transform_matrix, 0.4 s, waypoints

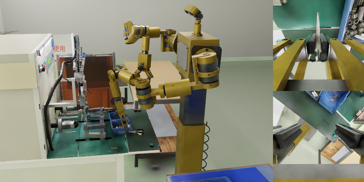R 273 -104 261, 6 6 -100, 64 -77 0, 82. L 403 168 64, -23 -1 -97, 0 -100 1, 12. Camera 513 1776 917, -10 -93 -34, -99 10 0
right matrix: 0.769 0.636 0.064 0.273 0.633 -0.772 0.057 -0.104 0.086 -0.003 -0.996 0.261; gripper: 0.082
left matrix: 0.973 0.004 -0.229 0.403 0.003 -1.000 -0.007 0.168 -0.229 0.006 -0.973 0.064; gripper: 0.012

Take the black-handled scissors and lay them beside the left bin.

right matrix: 0.768 0.636 0.068 0.275 0.634 -0.771 0.055 -0.104 0.087 0.000 -0.996 0.259
left matrix: 0.973 0.005 -0.229 0.401 0.003 -1.000 -0.007 0.168 -0.229 0.006 -0.973 0.041; gripper: 0.003
